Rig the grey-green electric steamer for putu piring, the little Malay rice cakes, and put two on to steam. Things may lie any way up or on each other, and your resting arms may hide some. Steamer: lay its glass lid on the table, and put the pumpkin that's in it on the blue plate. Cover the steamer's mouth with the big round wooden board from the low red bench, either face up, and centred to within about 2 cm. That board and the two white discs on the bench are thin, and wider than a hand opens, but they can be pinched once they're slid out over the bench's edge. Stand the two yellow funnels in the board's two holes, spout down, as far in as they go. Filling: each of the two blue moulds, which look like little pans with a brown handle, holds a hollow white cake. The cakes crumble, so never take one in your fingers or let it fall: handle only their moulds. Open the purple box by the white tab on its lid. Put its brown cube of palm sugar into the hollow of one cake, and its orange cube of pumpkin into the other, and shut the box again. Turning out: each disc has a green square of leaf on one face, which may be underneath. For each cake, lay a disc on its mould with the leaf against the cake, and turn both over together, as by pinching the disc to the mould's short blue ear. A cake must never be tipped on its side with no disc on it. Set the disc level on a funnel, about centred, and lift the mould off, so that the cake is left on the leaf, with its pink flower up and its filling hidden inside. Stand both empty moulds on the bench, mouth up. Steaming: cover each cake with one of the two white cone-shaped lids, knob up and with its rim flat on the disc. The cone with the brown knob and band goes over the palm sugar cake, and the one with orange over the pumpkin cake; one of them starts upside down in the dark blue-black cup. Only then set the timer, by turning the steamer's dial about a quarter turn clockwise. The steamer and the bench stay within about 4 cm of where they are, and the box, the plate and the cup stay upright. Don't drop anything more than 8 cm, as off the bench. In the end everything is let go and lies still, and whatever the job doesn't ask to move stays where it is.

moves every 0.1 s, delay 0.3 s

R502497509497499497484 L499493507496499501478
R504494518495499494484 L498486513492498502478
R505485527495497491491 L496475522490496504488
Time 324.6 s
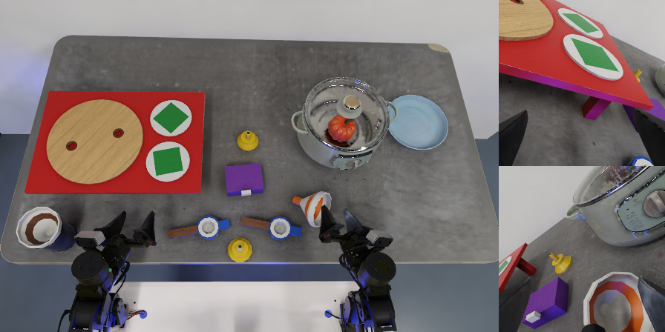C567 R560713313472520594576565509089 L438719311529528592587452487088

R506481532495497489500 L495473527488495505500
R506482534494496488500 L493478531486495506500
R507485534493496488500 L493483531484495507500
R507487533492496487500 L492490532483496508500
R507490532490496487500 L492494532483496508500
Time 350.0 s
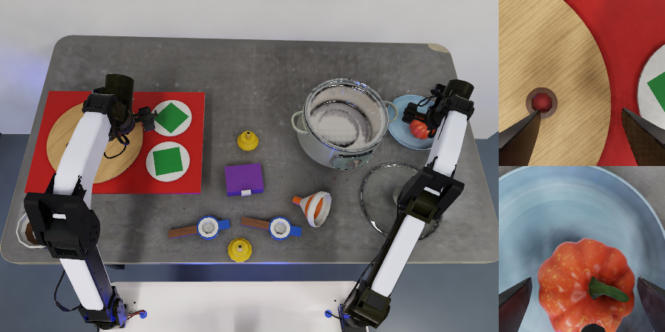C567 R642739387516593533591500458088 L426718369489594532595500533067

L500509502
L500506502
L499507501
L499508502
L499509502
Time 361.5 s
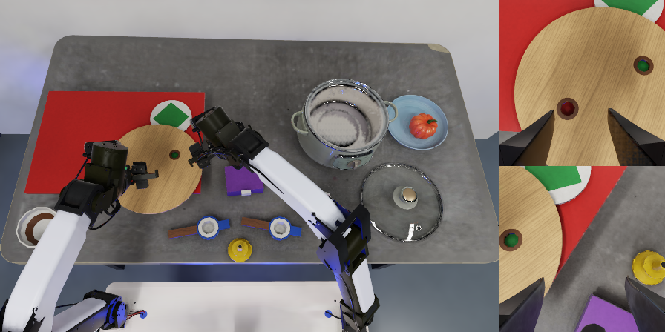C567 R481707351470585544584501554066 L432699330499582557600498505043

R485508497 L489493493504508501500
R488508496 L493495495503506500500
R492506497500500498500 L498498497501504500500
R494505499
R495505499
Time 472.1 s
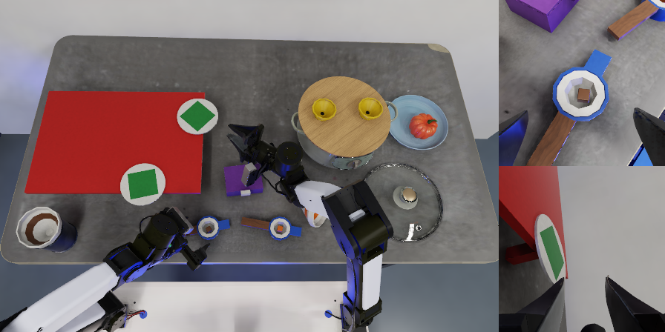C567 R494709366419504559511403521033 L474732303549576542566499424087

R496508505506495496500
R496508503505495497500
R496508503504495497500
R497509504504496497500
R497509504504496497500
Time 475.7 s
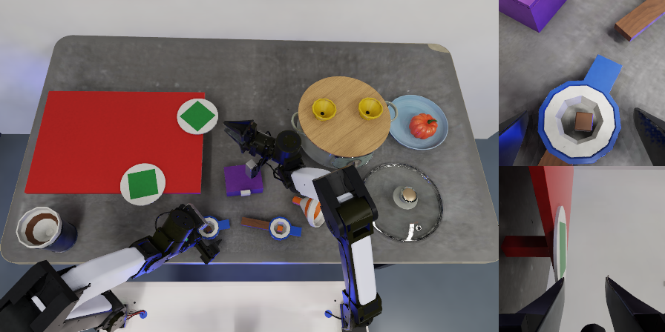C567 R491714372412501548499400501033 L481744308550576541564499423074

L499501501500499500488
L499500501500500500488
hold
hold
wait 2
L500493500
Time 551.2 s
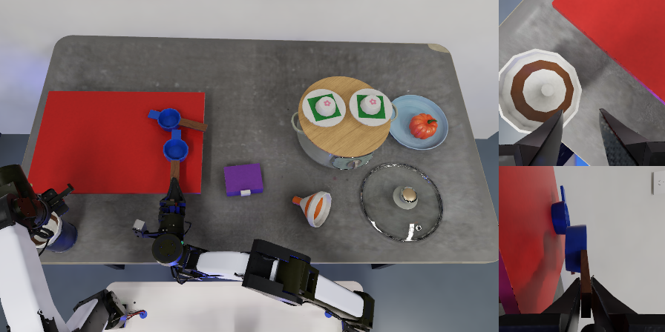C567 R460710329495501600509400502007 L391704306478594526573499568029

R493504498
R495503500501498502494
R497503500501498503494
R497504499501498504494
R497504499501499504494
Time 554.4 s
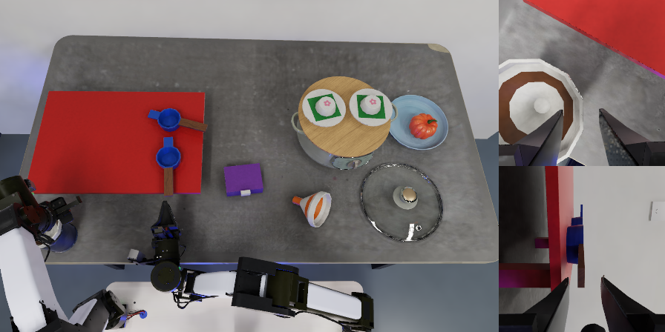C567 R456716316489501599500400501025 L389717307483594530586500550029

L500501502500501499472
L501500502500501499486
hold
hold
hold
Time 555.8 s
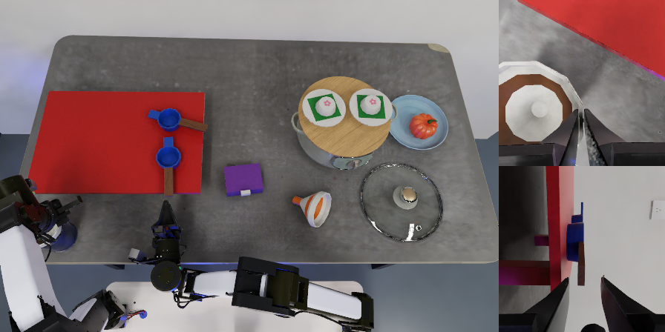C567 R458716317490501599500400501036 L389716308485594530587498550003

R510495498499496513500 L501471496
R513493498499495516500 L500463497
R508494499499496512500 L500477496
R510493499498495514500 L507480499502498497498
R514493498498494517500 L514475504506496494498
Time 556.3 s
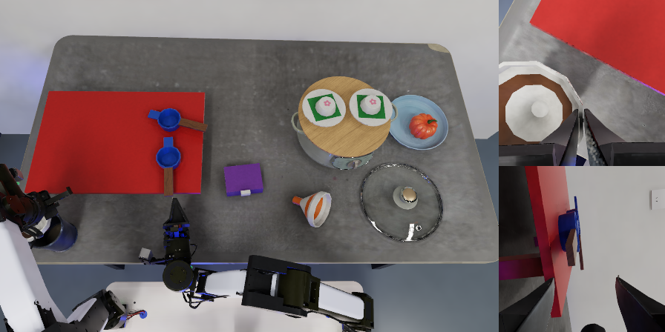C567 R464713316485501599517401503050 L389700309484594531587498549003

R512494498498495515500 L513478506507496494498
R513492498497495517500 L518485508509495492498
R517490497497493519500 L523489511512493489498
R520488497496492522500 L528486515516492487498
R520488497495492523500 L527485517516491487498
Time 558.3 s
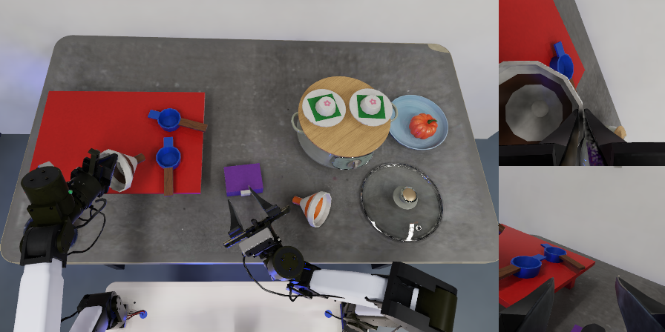C567 R503693316450496586586485549050 L435680334532542585530410533003

R511495509487490517500 L527491517507508479498
R510496511487489517500 L528491517506509480498
R509495513487489517500 L529491516505509480498
R507494514486489517500 L529491515504511481498
R506492515486489517500 L528491515503512481498
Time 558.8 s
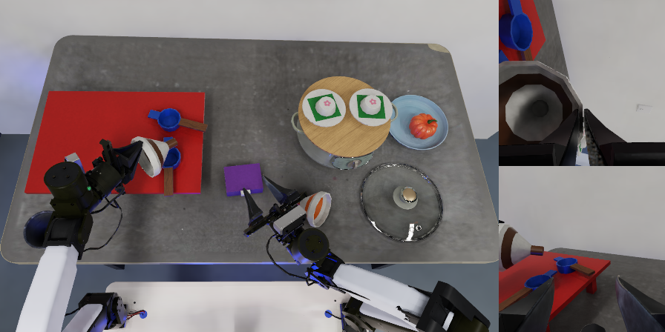C567 R510689322440496580578519559050 L449681342553522582503403524003

R505493517486489516500 L528491514502513482498
R504494519486489516500 L529492514502513483498
R503494520486489516500 L529492514501514484498
R503493521487489517500 L529490514500515484498
R503491521487489517500 L529491513499516485498
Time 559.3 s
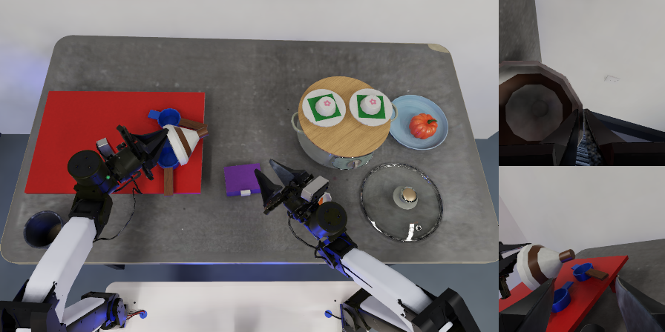C567 R515686332431497572562550561050 L463681350572504569480406526003

R504491520488490516500 L528492512498517487498
R501493511493493511500 L517494507499511492498
R500494508494494508500 L514495505499509493498
R501493508495494508500 L516496507498509494498
R502494509495495507500 L516498508497510494498
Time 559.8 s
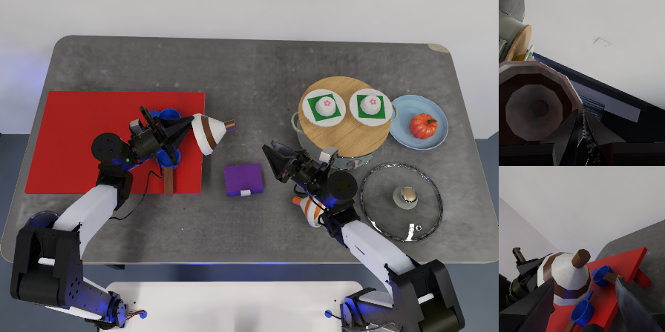C567 R517684343424494565540574554050 L476680357586490550469412536003

R500496505496496505500 L511498505498507495498
R499496501499497503500 L509499504499506496498
R499497499 L508498504499505497498
R499498498 L507499504498504498498
R499498498 L506500504498504498498
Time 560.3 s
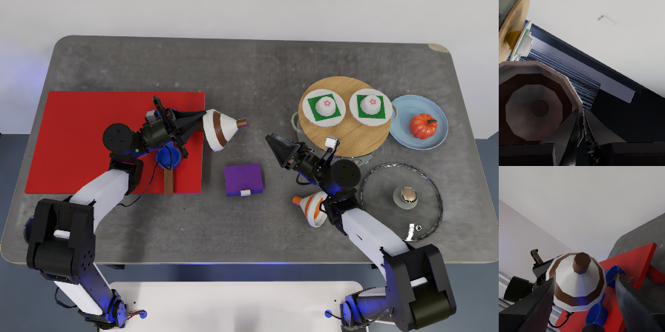C567 R518683347421492561530582549050 L482679360591485538468416543003

R499498498 L507500504499504498498
R499498498 L507501504499504498498
L505500504499503498498
L502500503
hold
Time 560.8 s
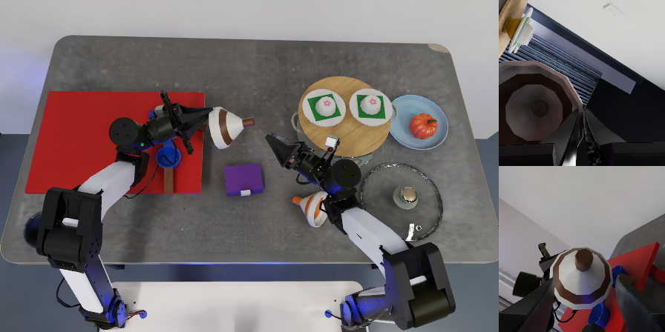C567 R518683347421491560529582550050 L486678361593483531469417547003

hold
hold
hold
hold
hold
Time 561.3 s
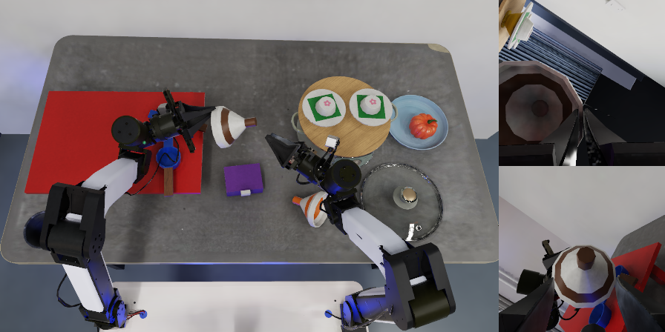C567 R517682347421491560529581550050 L486678362594482530469418548003

hold
hold
hold
hold
R493500507
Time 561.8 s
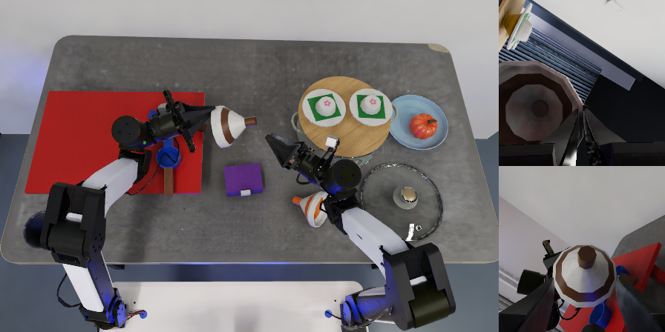C567 R517682347421491560529581550050 L486678362594482530469418548003

R487499513
R484498516500500500500
R486498515
R488499513
R491500511
R495501508499501500500
R496501507
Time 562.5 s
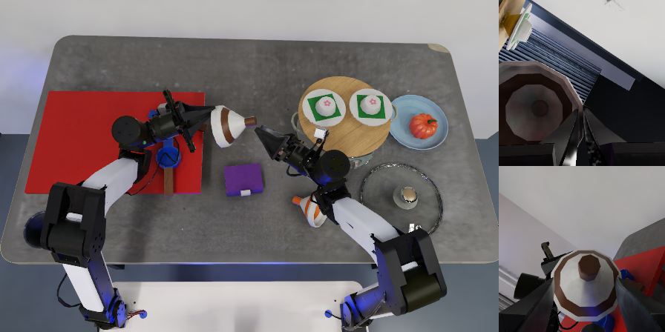C567 R510682352419490558528581552050 L486678362594482530469418548003

R495500507
R494500507
R495501507
R495501507
R496501506
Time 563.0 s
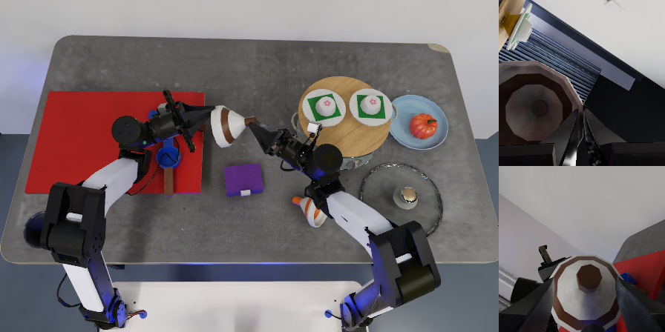C567 R507681354419490558528581551050 L486678362594482530469418548003

R498501504499501500460
R500501503499501500460
R501501503499501500473
R500500502499500500489
R500500502499500500489
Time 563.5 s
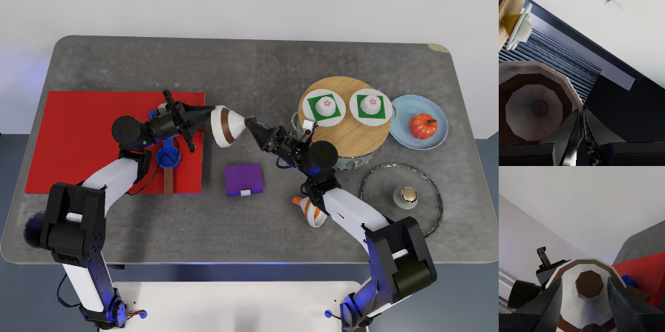C567 R506682356420491559528582551022 L486678362594482530469418548003

R500500501500500500489
hold
hold
hold
hold
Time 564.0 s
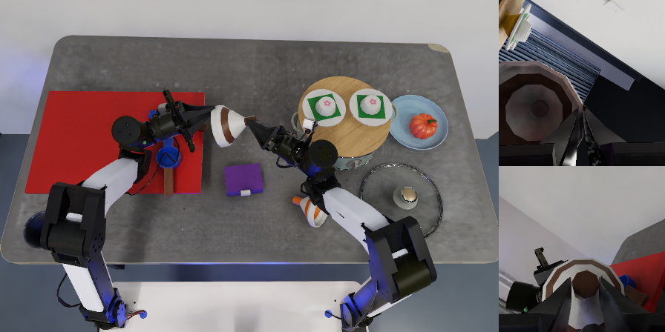C567 R506682356420491559528582550022 L486678362593482531468418548003

L500501499500500500528
L500501499500500500528
L500500499500500500519
hold
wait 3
L491501497
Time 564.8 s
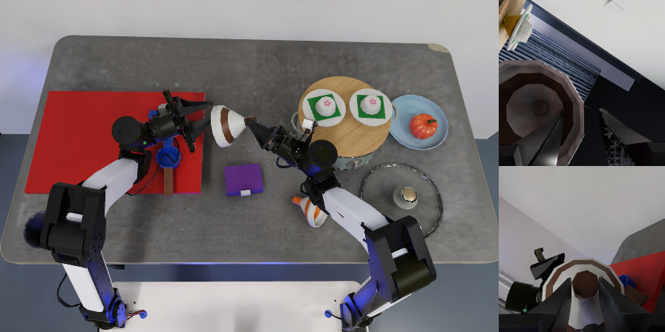C567 R506682356420492559528582550022 L486679362593482531468418548029

L482503494
R509499496500501500490 L473504490504496502540
R517499492499502499490 L470504485507492504540
R526495497498505494490 L474502484511489506540
R530492504497508489490 L479502485514487508525
R532492509496510486490 L484503488514485510513
R532493511495511486490 L487504490513484512500
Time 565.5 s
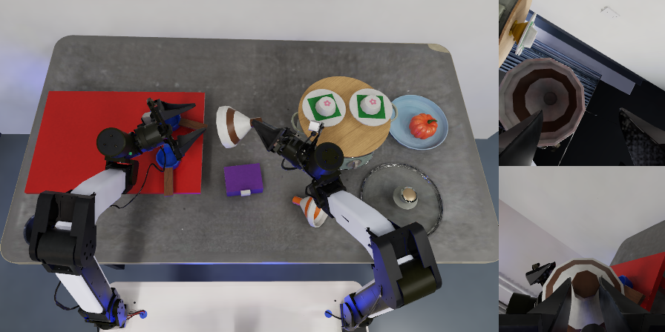C567 R511680355421493561531581549022 L475681356592484537469414540075

R533494512495512485490 L488504492512485514500
R533493513495512485490 L489504492511486515500
R533493512495512485490 L489505491510488516500
R534494512495512485490 L490506491510489518500
R535495511495511484490 L490506491509490519500
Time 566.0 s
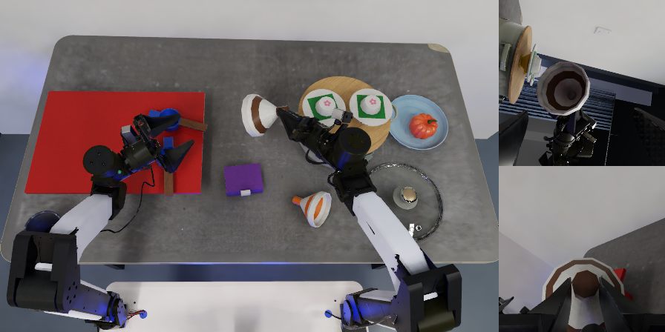C567 R527672360434511574555574538022 L469682349584492554480403515087

R535496511494511484490 L490506491508490519500
R535498511494510484490 L490507491508491520500
R536500511493509484490 L491507490507492521500
R537502511492509484490 L491507490506494522500
R537503511492508484490 L490506491506495522500
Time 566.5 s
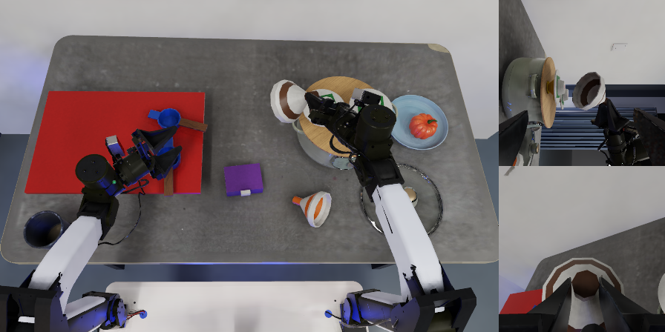C567 R543667366453529583577560522022 L465683344575506566508400500087

R537505511491507484490 L490505491506496522500
R537507510491507484490 L491504491506497522500
R536509509490506484490 L491504491505498523500
R536510509489506484490 L490504491505498523500
R536512509489505484490 L490503490505499523500
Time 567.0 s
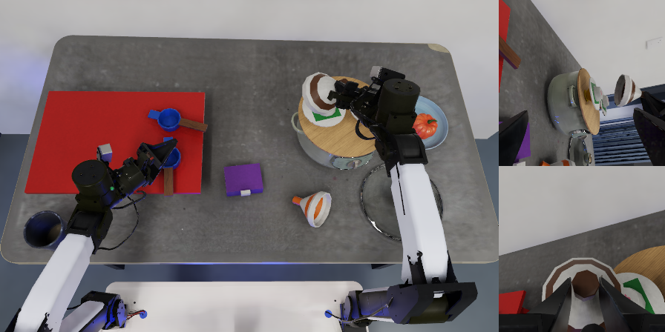C567 R560666373473548584591541506022 L461685339566523572541409492087

R537513509489505484490 L491503490504500523500
R537512509489505484490 L491503490503501523500
R536512508489505484490 L490503491503501523500
R522509503492503490490 L493502494502501515500
R520509503493503492490 L493501494502502514500
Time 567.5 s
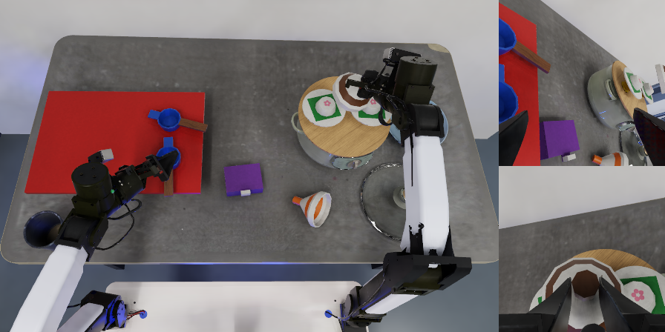C567 R577669379494564577598518493022 L458686334554541573570430487087

R520507505493503492490 L493501494502502515500
R519507504494503492490 L494499495502502513500
R510507499496501495490 L493500494502502515500
R503503498 L492500492502503519500
R501501499 L491501491501505522500
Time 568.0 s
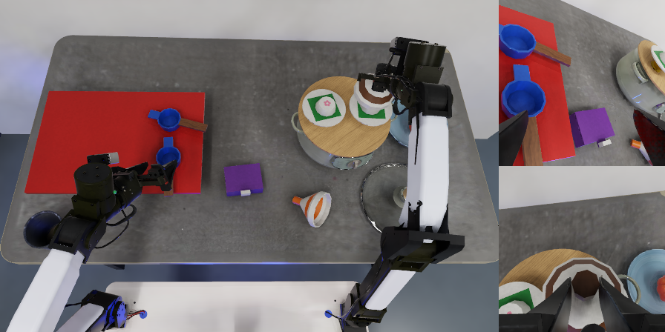C567 R588672382508571570599502487022 L456687331546551572584449482087

R501501500 L491501491501505521500
R501502499 L493501494500503514500
R501502499 L494501495500503512500
L494500494500504513500
L494500494500504513500
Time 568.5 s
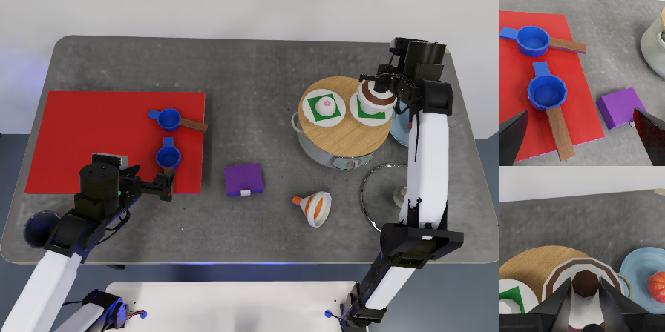C567 R588672381509571570599500487022 L453688328535562570594475475087

L493500494500504514500
L493501494500505515500
L494500496500503511500
L496499498500501505500
L498498500
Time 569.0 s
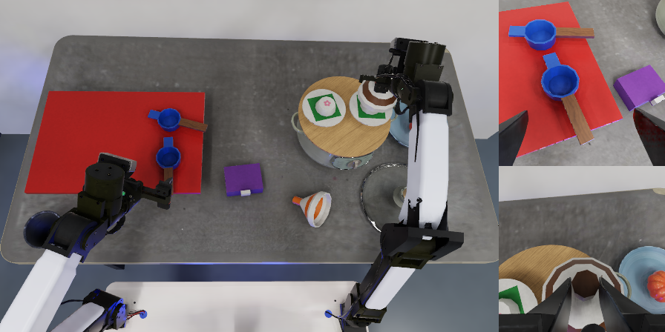C567 R588672381509572569599500487022 L451689325527569567594495467087

L499498500
L499497500
L499497500
L499498500
hold
hold
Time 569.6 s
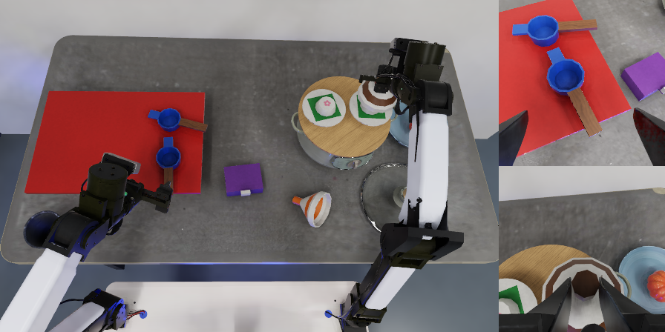C567 R588672381509572569599500487022 L451689324525571566594499466087

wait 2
R500507500
R501513501
R501515502
R501513503
R500509503
R500506503
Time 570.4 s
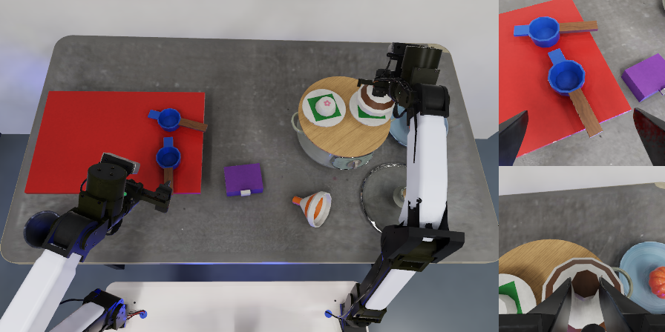C567 R588678381509573568599500487022 L451689324525571566594499466087

R500505502
R500504502
R501504502
R500504502
R500505502
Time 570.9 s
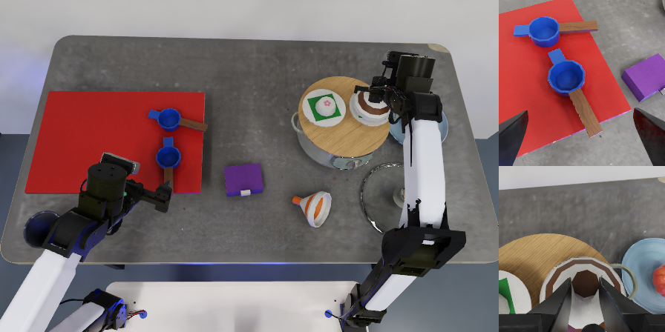C567 R588683381509573568599500487022 L451689324525571566594499466087

R500502502
R500500502501499500526
R500500501500499500526
R500500501500500500517
hold
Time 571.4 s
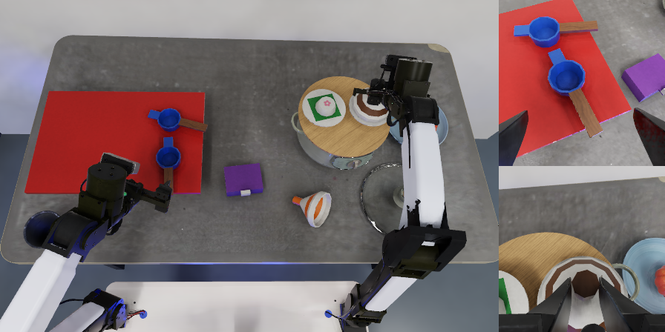C567 R588684381509572569599500487029 L450689324525571566594499466087

hold
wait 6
R498489491
R497477482
R489478475496496499505
R483486472493494498505
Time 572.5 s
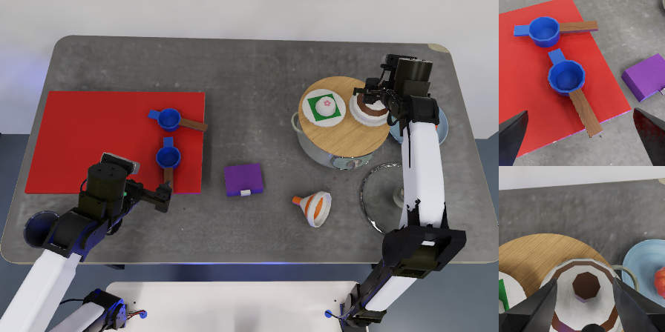C567 R588684381509572569599499488046 L450689324525571566594499466087

R476503471488491497500
R474510471486489496500
R474511472486489495500
R474510472486489494500
R475511472486489494500
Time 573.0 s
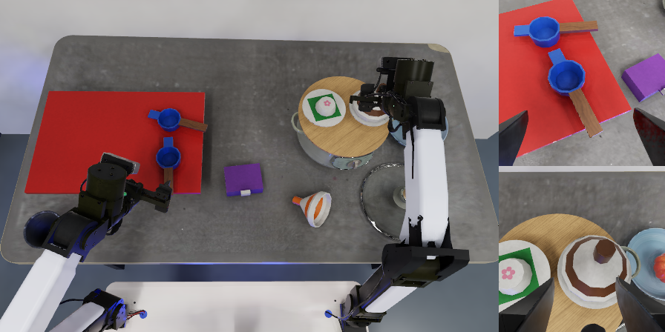C567 R580678369504579561600496498050 L450689324525571566594499466087

R476514472486488494500
R477518474485488494500
R477520475485488494500
R479523476486488494500
R481525477486487493500
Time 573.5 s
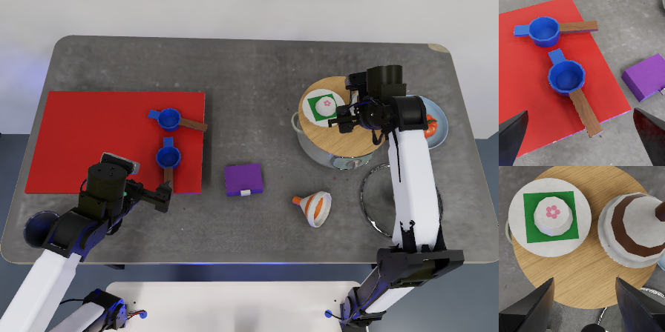C567 R567683357502590543598489519050 L450689324525571566594499466087

R483528479486487493500
R484530480486487493500
R485531481487487493500
R486531482487487494500
R486531483487487494500
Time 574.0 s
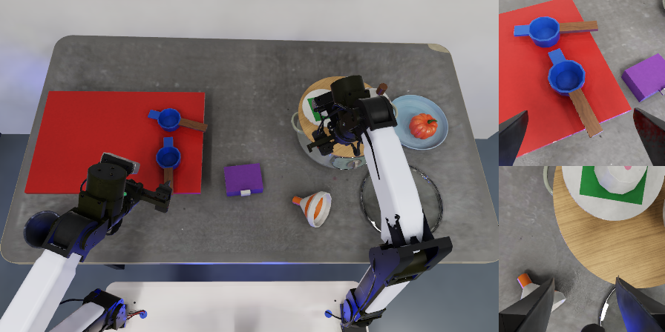C567 R557695347504597523590486542050 L450689324525571566594499466087

R487531483487487493500
R486531482487487493500
R487531482487487494500
R487531482487487494500
R487530483488488494500
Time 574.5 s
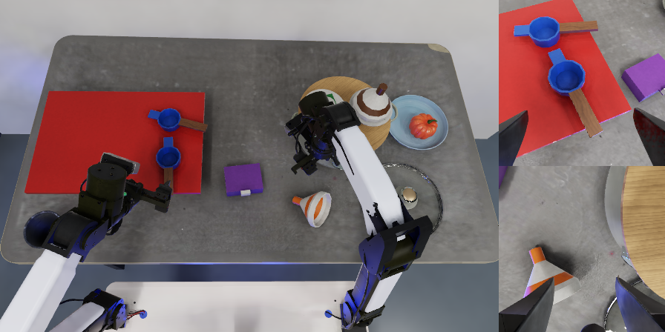C567 R549710340511599505578488562050 L450689324525571566594499466087

R493519488492492496500
R494516490493493496500
R494516490493493496500
R493517489492493496500
R495512490493494497500
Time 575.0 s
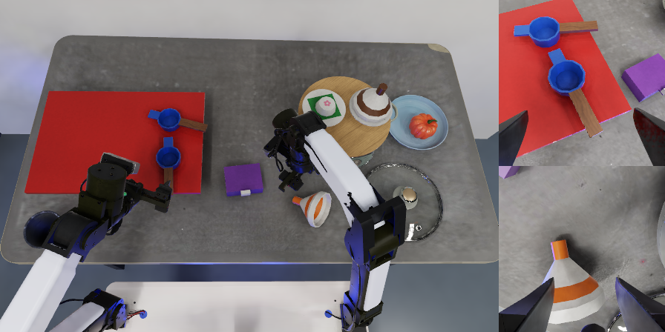C567 R544721335519598493566493575050 L450689324525571566594499466087

R498509491494496497500
R498508492495496498500
R499507493495496498500
R499507493496497498500
R499507493496497498500
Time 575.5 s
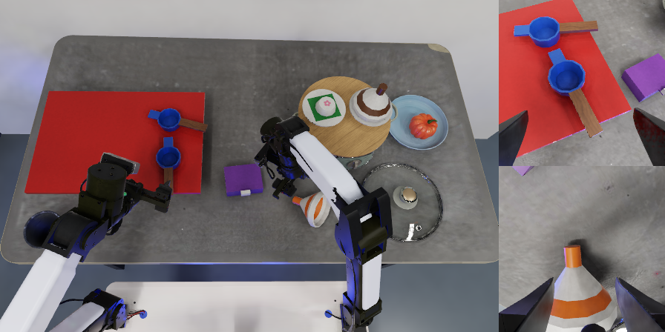C567 R540728332524596487559497581050 L450689324525571566594499466087

R499506493496497498500
R499507493496497498500
R501504495496498498500
R502502496497499499500
R503500496
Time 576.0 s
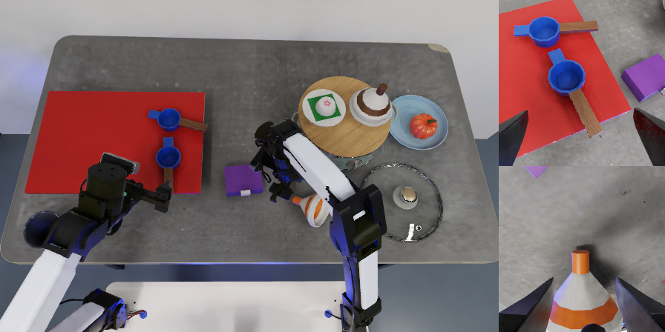C567 R539731330526595484555499584050 L450689324525571566594499466087

R503499496
R503499496
R503499496
R502499497
R501499498
hold
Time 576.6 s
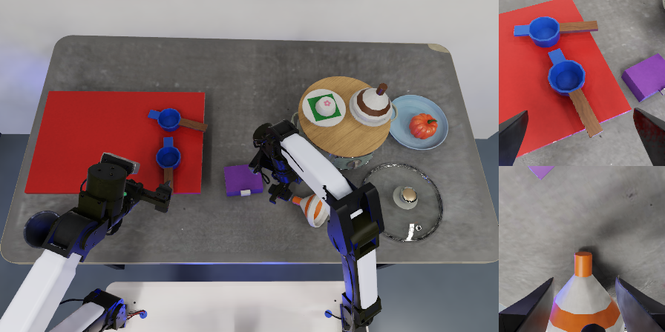C567 R539731330527595483554500584050 L450689324525571566594499466087

hold
hold
R503509498499500498500
R506518497498500497500
R504515499
R504514501
